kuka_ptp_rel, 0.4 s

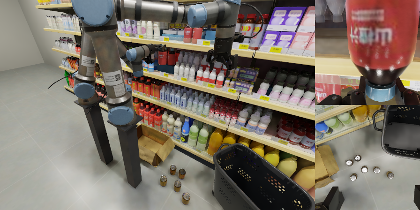R joints -134 -86 -98 -77 94 -24, 283 -630 1052, 16 -6 -99, -34 -94 0, 88. L joints -118 -110 -126 60 108 180, 516 -132 1099, 98 -17 7, 17 99 0, 33. Camera -455 -775 1298, 69 49 -54, 58 -81 0

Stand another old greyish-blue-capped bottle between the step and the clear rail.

R: GRIP(87.2)
L: PTP_REL {A1 3.89, A2 -11.39, A3 4.06, A4 7.40, A5 -3.52, A6 -0.27}
L: GRIP(0.1)
